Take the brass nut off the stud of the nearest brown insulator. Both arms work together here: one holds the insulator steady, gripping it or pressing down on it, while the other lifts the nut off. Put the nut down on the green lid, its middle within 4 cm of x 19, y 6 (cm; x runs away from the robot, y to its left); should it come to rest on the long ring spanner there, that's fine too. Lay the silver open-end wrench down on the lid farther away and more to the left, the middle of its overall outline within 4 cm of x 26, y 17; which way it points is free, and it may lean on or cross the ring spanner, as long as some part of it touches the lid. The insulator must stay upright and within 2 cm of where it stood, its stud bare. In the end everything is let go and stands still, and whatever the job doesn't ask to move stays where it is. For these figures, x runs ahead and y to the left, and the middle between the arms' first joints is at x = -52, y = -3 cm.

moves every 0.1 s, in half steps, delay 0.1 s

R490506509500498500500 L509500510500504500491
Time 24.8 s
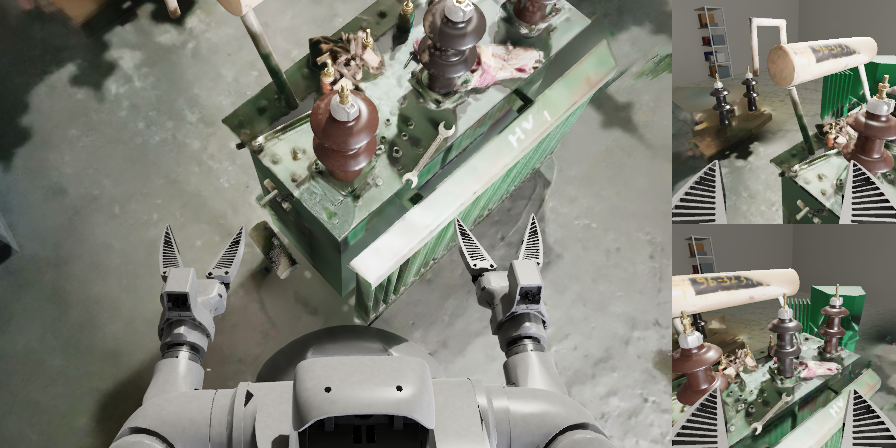C570 R566758347496535593600499505119e552715184 L439766342502537593600500498119e438712180

R479514515502496500500 L517498521500508500491
R466526529504494499500 L532494538498514500486
R454530540504492501500 L543490551498520500491
R459520536506492501500 L538488548502518500500
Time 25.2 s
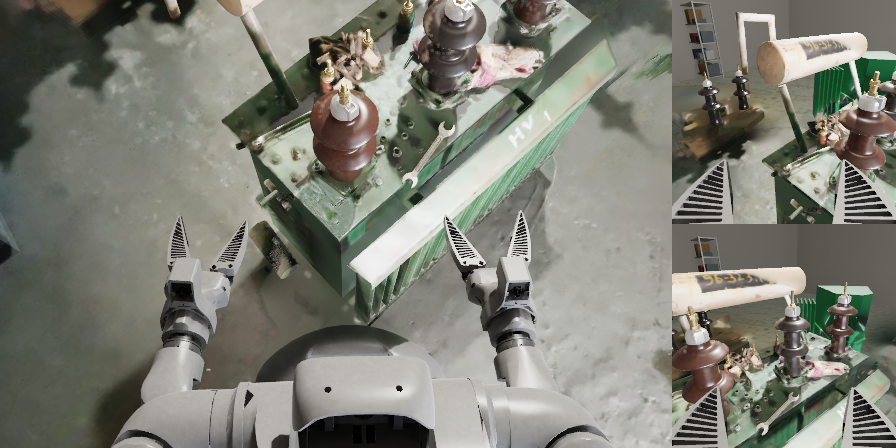C570 R560762350493534594600499508119e553719186 L443767347509539592600500491102e435718184

R461524536506492499500 L539486550502518500491
R454528540506490499500 L544492553498520500490
R451528543506490501500 L547490557500522500495
R451526545506490501500 L547486559500522500491
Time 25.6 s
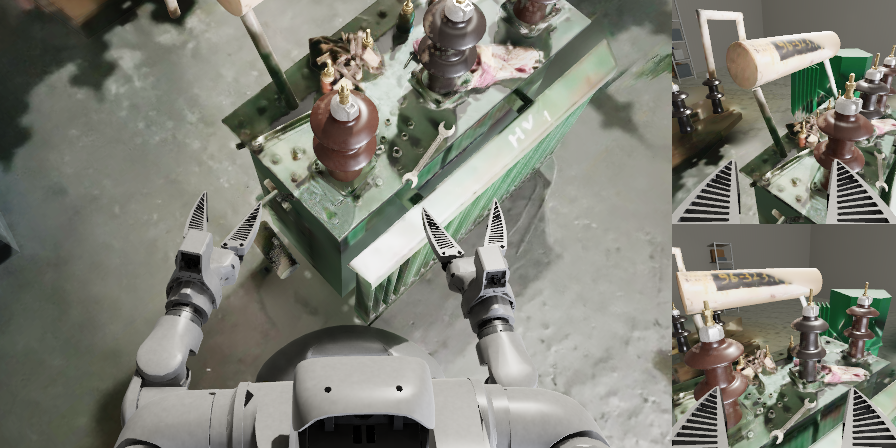C570 R550770358486531594599500515119e555730193 L453766358523540589597499475090e426733199

R449526545506490501500 L545490557500522500491
R449526545506490501500 L543488558500520500496
R449526545506490499500 L541490558499520502491
R449526545506490499500 L545490559499522502490e447532614
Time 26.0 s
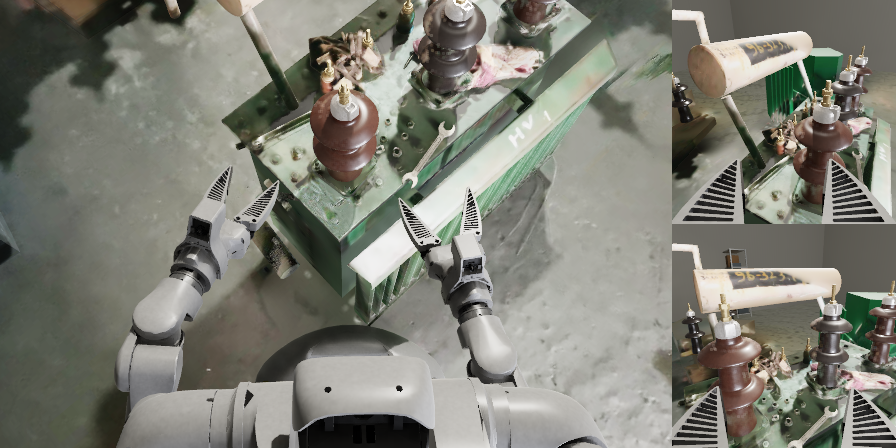C570 R540776366479529594598499522119e556739201 L462765368535542584592499461076e417744217

R451526543506490501500 L545490557499522502495e449520611
R451526543506490501500 L543492558497522505491
R449528545506490501500 L543490558495522505491
R449526545506490501500 L539488559497522505500
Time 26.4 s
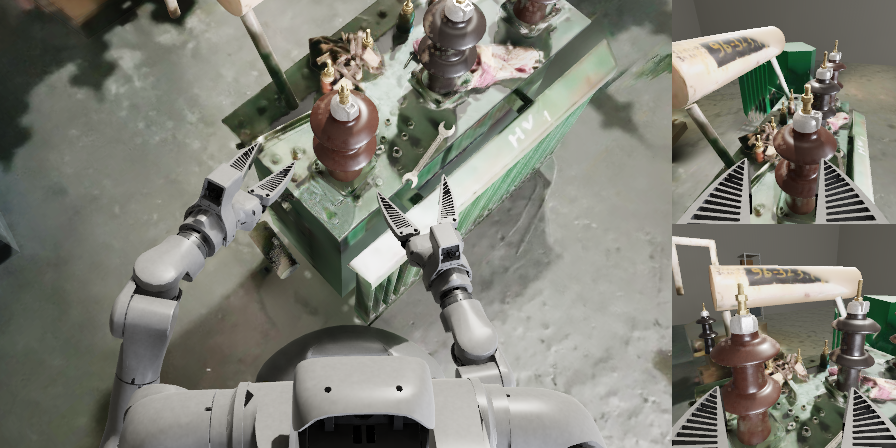C570 R531782373474526593596500527119e556745209 L470765377546544577586499449064e409747237

R449526545508490498500 L539486559497522505491
R449526545508490498500 L539488559494520508491
R451526543506490501500 L536488557494520508500
R452526547506490501500 L535484559496520507491e466452615
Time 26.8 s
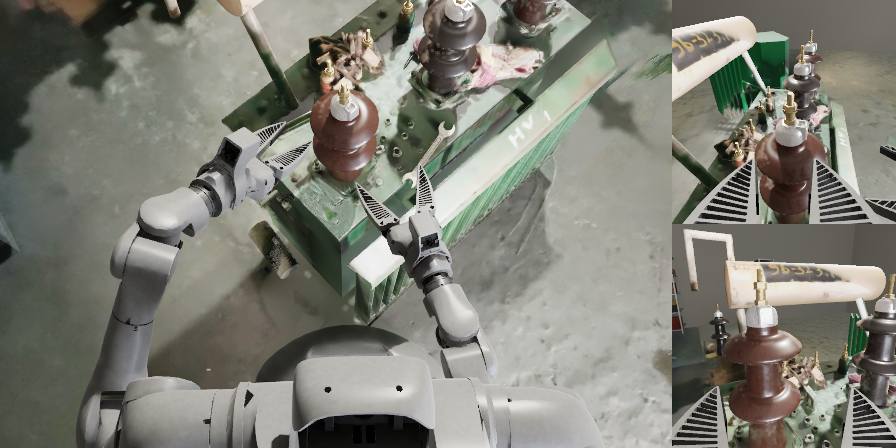C570 R519790382466522592594498535119e555752220 L480764389557551565576499435052e402744263

R452526551506492501500 L537486561496522507490e469442612
R454522550506494499500 L528484565498520507495
R473508531 L512480542501510504500
R483506531502498501500 L510482535499508504500
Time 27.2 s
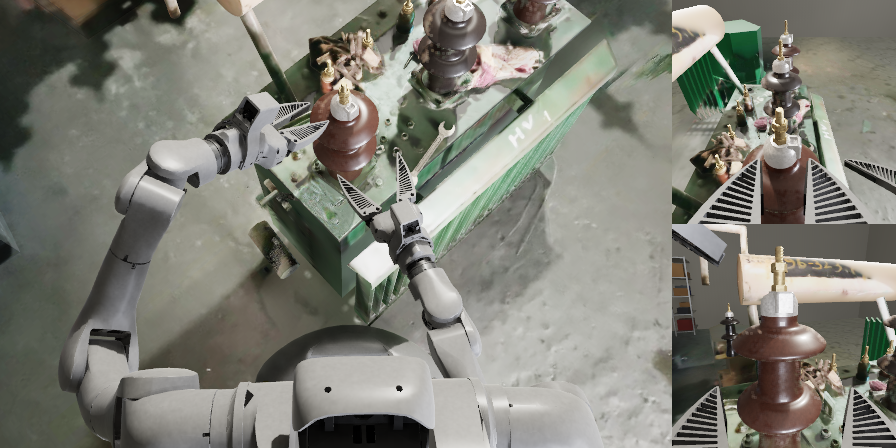C570 R511795390462520591592497539119e554756231 L487763398562555556567500425042e398735282

R483510533 L523494527497512503500
R479508534 L517488535499510502500
R482504529 L513488530499508502500e494460543
R487504524502498500500 L510490524499506502500e492462537
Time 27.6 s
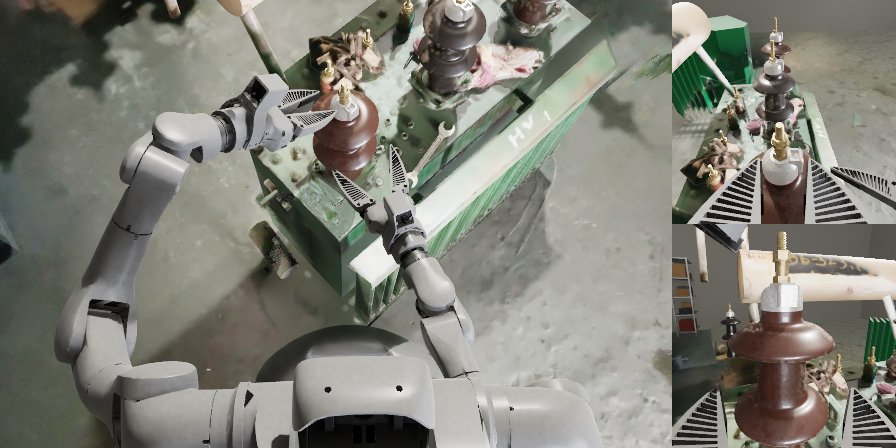C570 R508798395462520590592498540119e552758236 L492763402566558548560498420042e398729291

R490500517 L503490522
R491500514 L504492518500504502500
R491500513 L507494513
R491500513 L503492514
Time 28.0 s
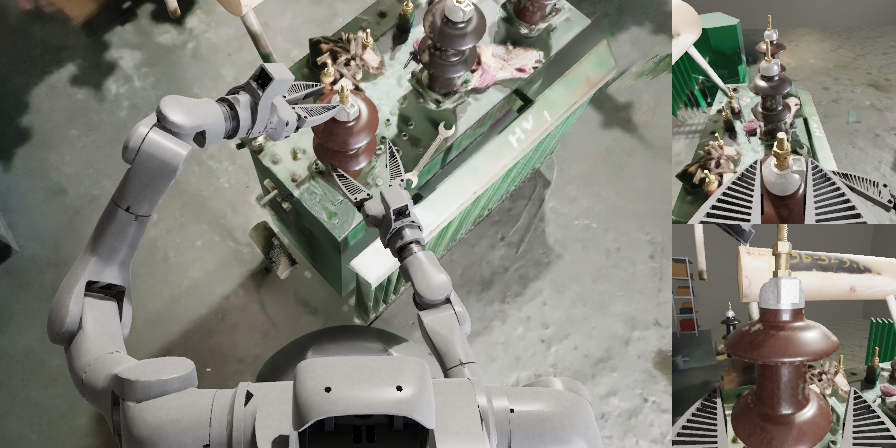C570 R507799398461519590592497540119e551759240 L493762405566559546558498419042e398725296

R493498512 L505496511500504500500
R495498512 L506498509e497480515
R493500512 L503496512500502502500
R494500508 L500496510
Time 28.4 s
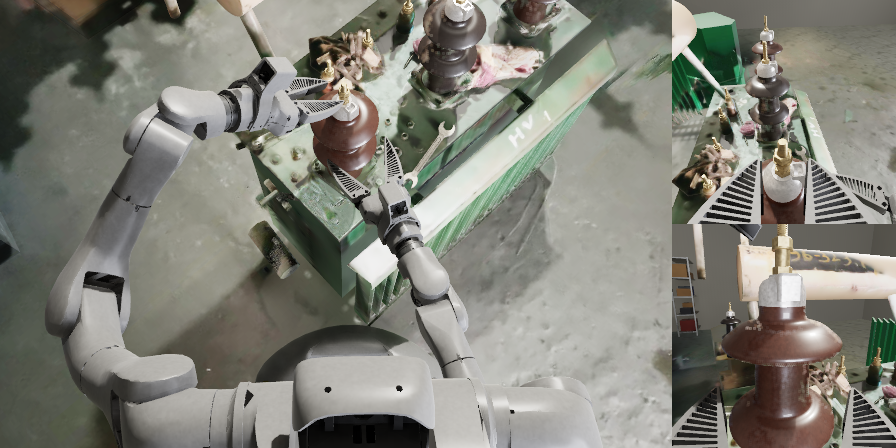C570 R506800400461519590591497540119e551759242 L494762407567559544556498417042e398722299

R497496505 L499494506
R499496502
R498496500
R498496500
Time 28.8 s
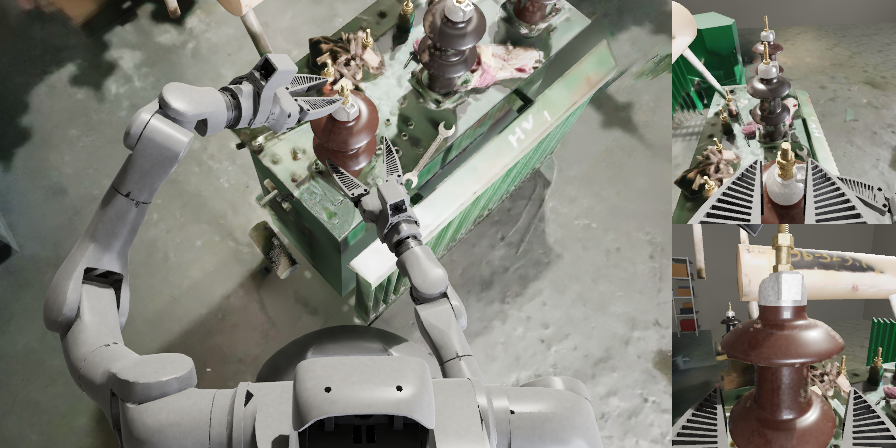C570 R506800400461519590591497540119e551759243 L494762408567559545556499417042e398721300

R498496500
R498496500
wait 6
R494502510 L502502501500500500496
R490504519 L505502503
R483506539500500500495 L510504508500500500495
R478508553500500500495 L513504511
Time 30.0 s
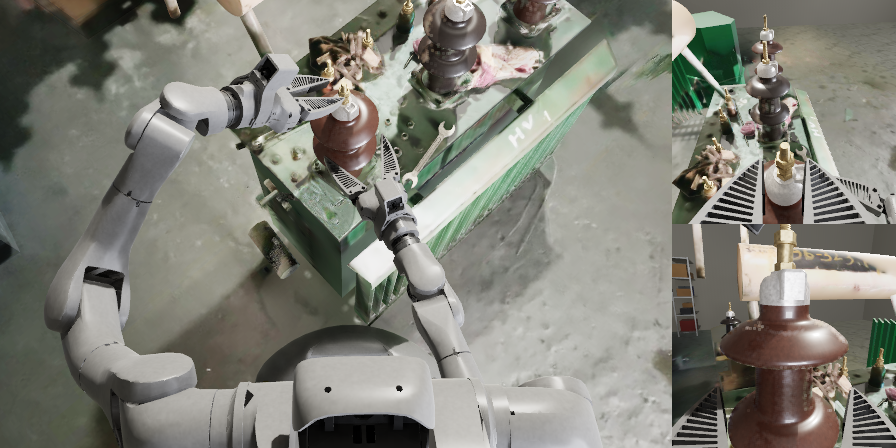C570 R504801404461519590591497540117e549759247 L495763408567560544556498417037e398722300

R473506560502500501493 L516504515
R474504562 L520504516
R479502548 L520504514
R486498534 L517502512e505492513
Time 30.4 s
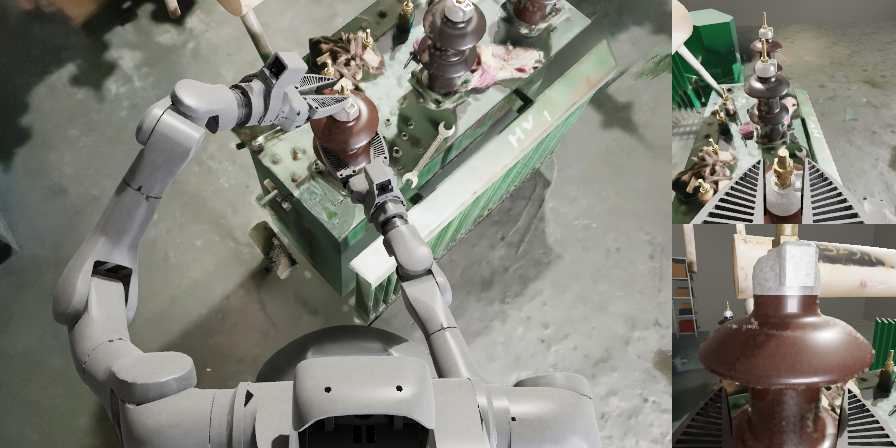C570 R499803414461518590592497540109e546760257 L499764410567560544556498417036e400722303

R494498518500500500495 L511500512e502490510
R498498509500500500495 L503496512
R500502502500500500489 L501498506500500500495
R500502500500500500489 L503498503500500500495
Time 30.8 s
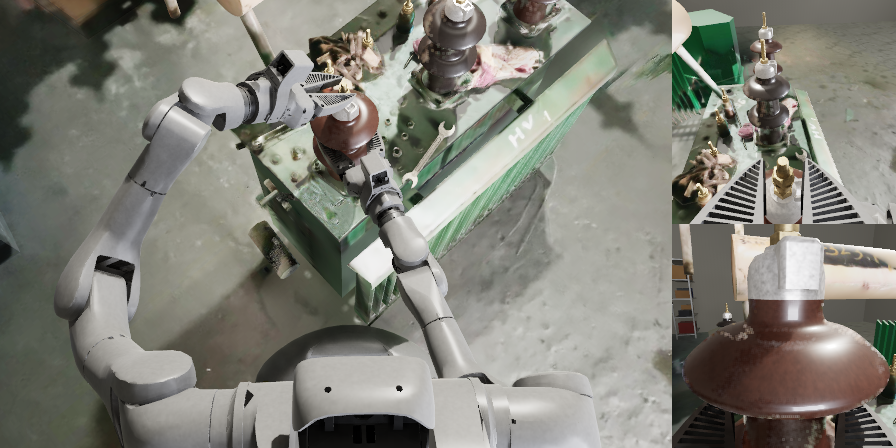C570 R498802417461518590592497540102e545759260 L500765411567560544556498417035e401721304

R500500500500500500489 L502496501502500500489
R500500500500500500489 L500498500500500500489
R500502500500500500489 L500500500500500500489
R500502500500500500489 L500498502502500500489
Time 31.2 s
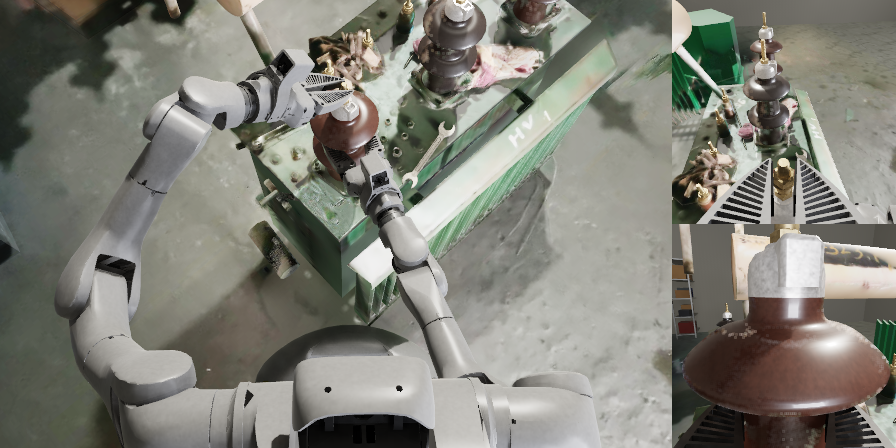C570 R498802416461518590592497540084e545759260 L501765411567560544556498417020e401721305

R500500500500500500489 L500498502502500500490
R500500500500500498495 L500498500500500500490
R500502500500500498495 L500498500500500500495
R500500500500500500495 L500498500500500500495
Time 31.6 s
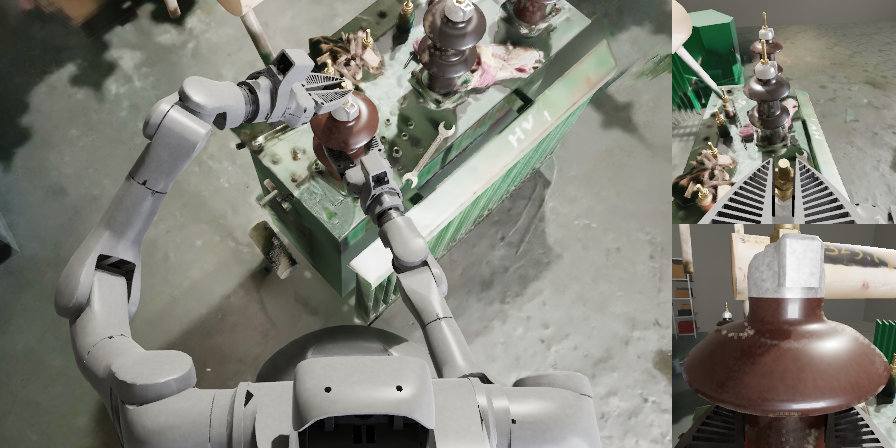C570 R498802416461518590592497540083e545759260 L500765411567560544556498417018e401721305

R500500500500500500505 L500492500500502500495
L500486500500502500505
L502472500
L502466500
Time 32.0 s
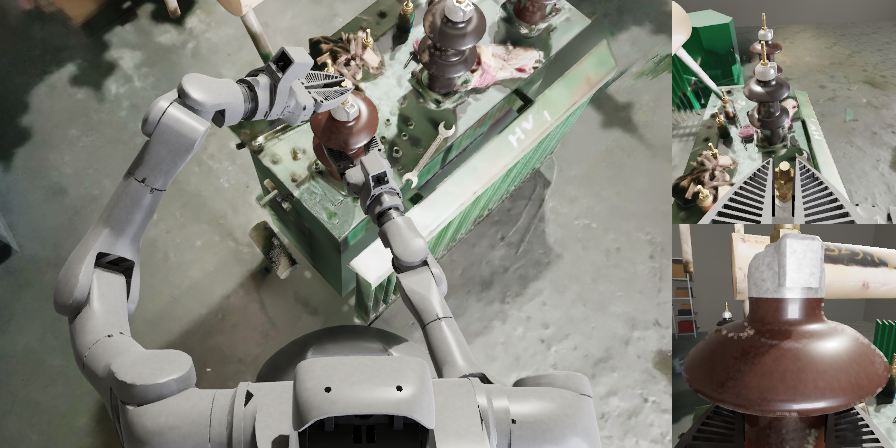C570 R498802416461518590592497540083e545759260 L500763411567560544556498417018e401720305

L502468501
L504472499
L502472500
L502474500
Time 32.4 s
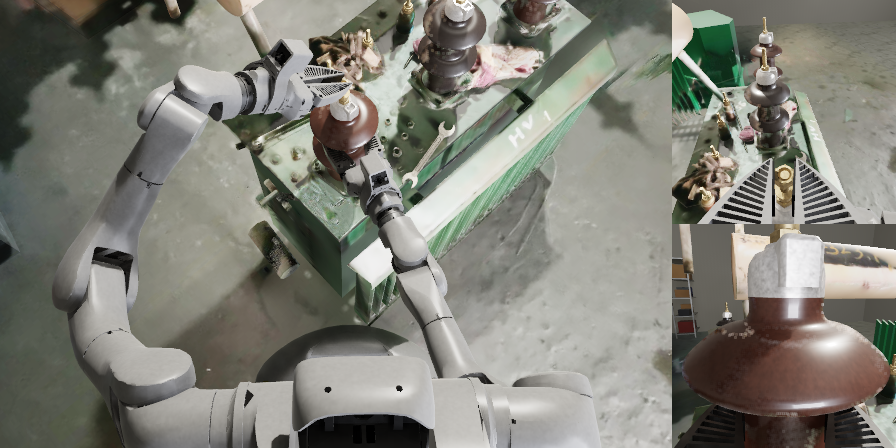C570 R498802416461518590592497540083e545759260 L500759411567560544556498417018e401718307

L504480499
L504482499
L504486499e490484500
L504484499e488480501
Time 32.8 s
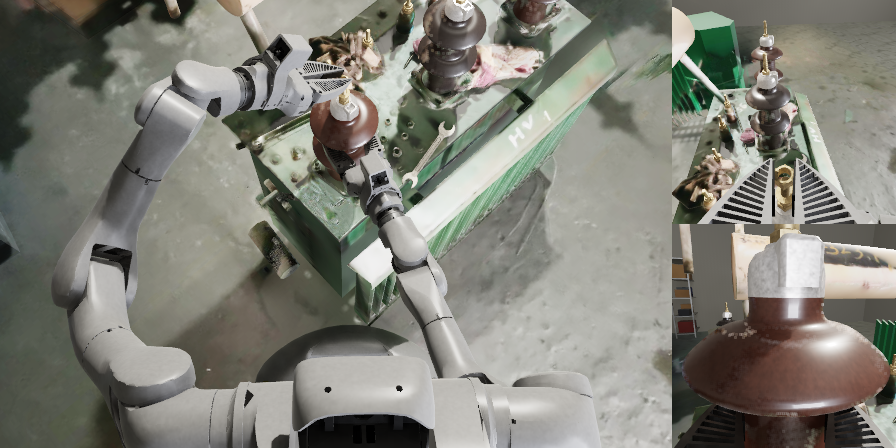C570 R498802416461518590592497540083e545759260 L500756411567560543556498417018e401717307

L497484505
L499484504
L500490500
L500494500
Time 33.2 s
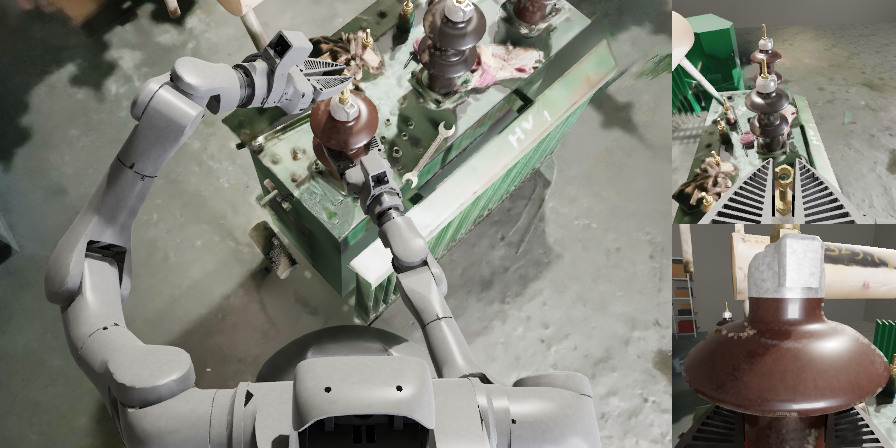C570 R498802416461518590592497540083e545759260 L500753411567560544556498417018e400714308

hold
L502496500
L502496500
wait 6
R500500500500500500514 L485504508502494500500
R500500500500500500510 L471510515502490500500
R502500500500500500532 L455524517498484500500
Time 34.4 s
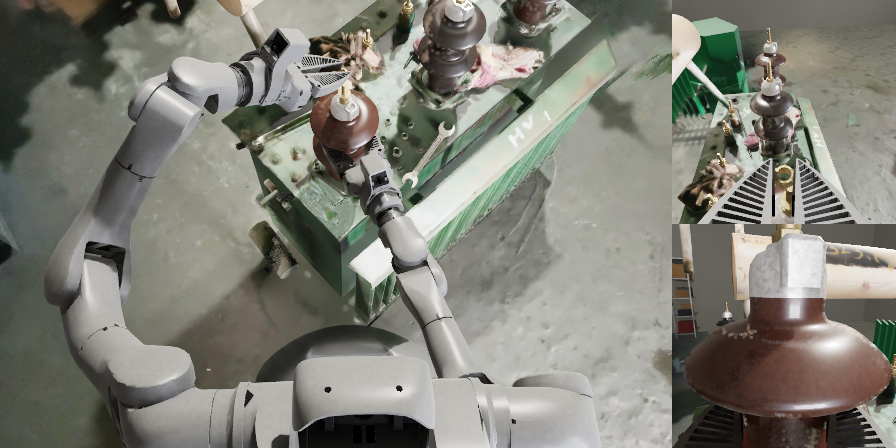C570 R498802416461518590592497540093e545759260 L498753413566559547559499419018e399715307

R501500498500500500527 L442526524498480500500
R501500496500500500515 L446530523498482500500
R508500482 L448532523498482499500e489508480
R515498468 L441534527498480499500e489508478
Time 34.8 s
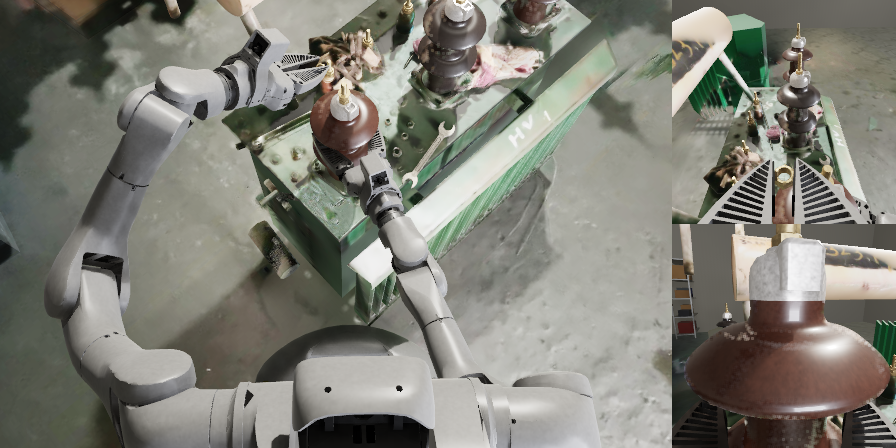C570 R498801416461517590592497540119e546759258 L487757418559559555569498428018e398719303

R519502460 L431534531500478500500
R524502447 L448546523498480500500
R530500435 L464562515498484500500
R531502431 L472562513498486500500
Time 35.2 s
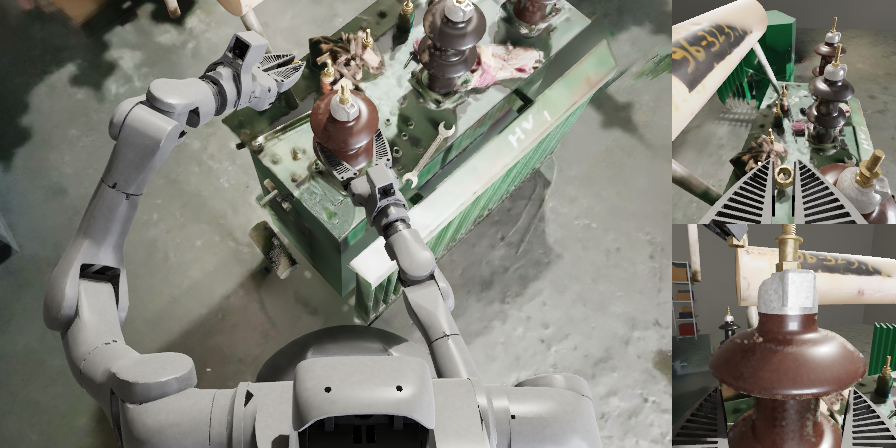C570 R501799408461517591592497540119e548760250 L477763423551559562578499437018e397721299

R534502434 L480570509498488500500e502520483
R536500436 L489576505498490500500e504522483
R538498437496502499500 L492582502498492500500
R523504458 L494554501
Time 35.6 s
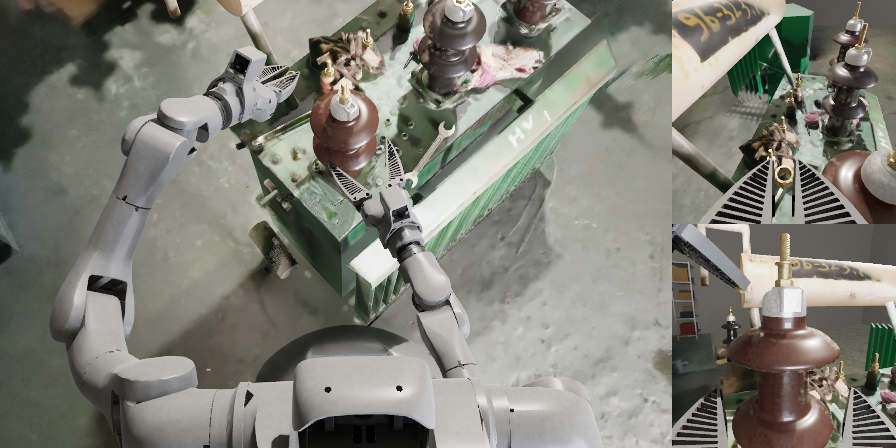C570 R509796395462517591592496540119e552758237 L474777426546559566583499444018e399726296

R528502462 L496554499498494500500
R544494461496504501500 L493568504500492500500
R552492452496506499500 L496584501498492500500
R531498466 L496558499498494500500
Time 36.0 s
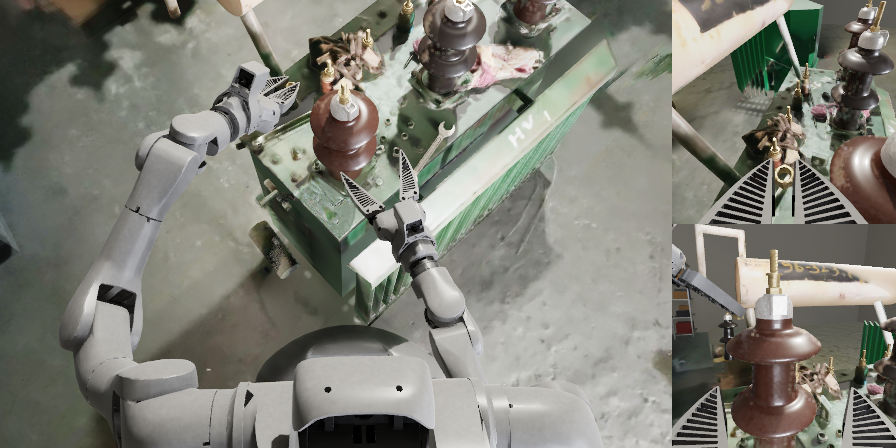C570 R516793387464518591593497537119e554756228 L473789426543560568585499448018e401731294

R534498469496504499500 L498554499498494500500
R549492464496506501500 L495568503500492500500
R556490458496506501500 L496582501498492500500
R534498469 L498556499
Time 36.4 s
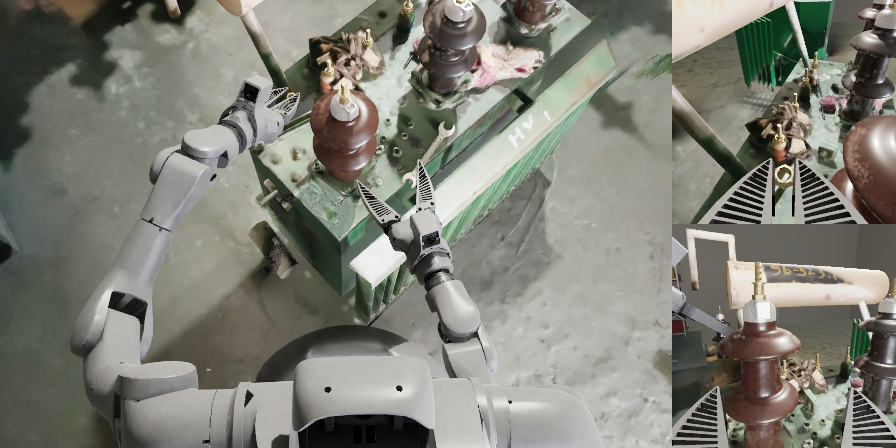C570 R524791382467519592594497534119e556753221 L472798427540560570587499451018e404734293

R534498469496502499500 L498554499498494500500
R547492464496504499500 L495568503500492500500
R553488456496506499500 L496584499498492500500
R531496468 L496554499
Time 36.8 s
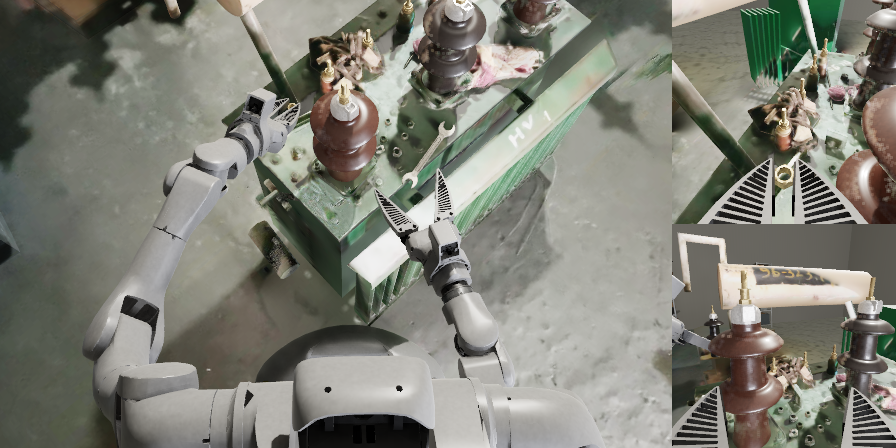C570 R532788376470521593595497531119e559749214 L472810428537560571589498455018e407738292

R532496470498502500500 L498552499500496500500
R547490464498504500500 L497566503500494500500e530524497
R554484458496506499500 L498584499498492500500e539526499
R530492470 L505554497
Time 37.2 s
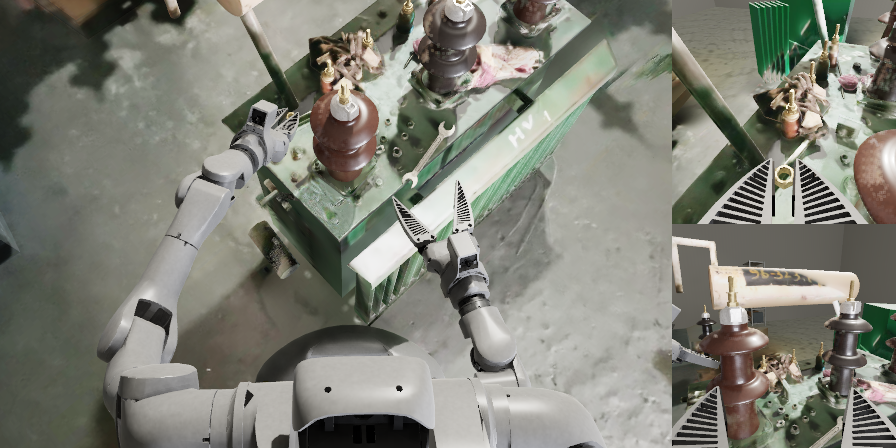C570 R541786370473522594596497528119e560745208 L470822429533560573591499459018e412741292

R530496470496502501500 L510552498498496500500
R547490464498504500500 L509566502
R553486456498506499500 L513576503500496500500
R530492470 L509544502
